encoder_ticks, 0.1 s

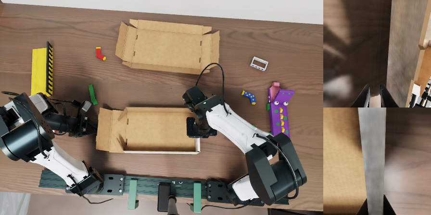R joints 33 95 53 -53 -3 29, 204 -110 42, -9 0 -100, 5 -100 -1, 8. L joints 37 112 50 -64 38 48, 194 269 37, 1 -77 -63, 5 -63 77, 11. Camera 10 23 925, 31 1 -95, 6 -100 1
2428,3127,2655,1445,2015,2381,8,2466,3324,2620,1314,2477,2591,11

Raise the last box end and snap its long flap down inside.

2420,3143,2644,1454,2022,2385,0,2409,3247,2595,1299,2540,2539,31
